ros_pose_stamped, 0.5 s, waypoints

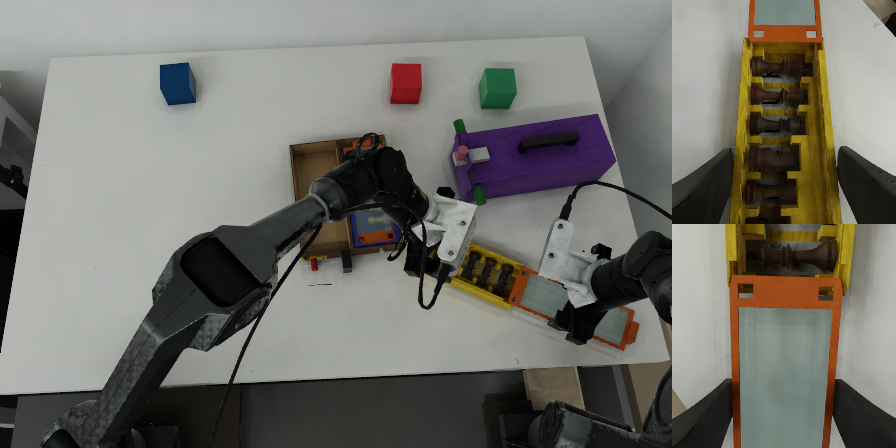R 186 -342 34, 6 10 -99, 89 -45 1, 63. L 268 -183 37, -28 -57 -77, -89 46 -1, 69. Camera 0 -1 853, 37 -1 -93, -3 -100 0
right_pose: {position: {x: 0.1864, y: -0.3423, z: 0.0341}, orientation: {x: -0.849, y: -0.525, z: -0.054, w: 0.027}}
right_gripper: {position: 0.0635}
left_pose: {position: {x: 0.2679, y: -0.1831, z: 0.0372}, orientation: {x: 0.488, y: -0.805, z: 0.180, w: 0.285}}
left_gripper: {position: 0.0686}

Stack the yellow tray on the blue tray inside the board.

right_pose: {position: {x: 0.1881, y: -0.3398, z: 0.0298}, orientation: {x: -0.853, y: -0.518, z: -0.055, w: 0.030}}
right_gripper: {position: 0.0224}
left_pose: {position: {x: 0.2680, y: -0.1831, z: 0.0372}, orientation: {x: 0.488, y: -0.805, z: 0.180, w: 0.284}}
left_gripper: {position: 0.0280}
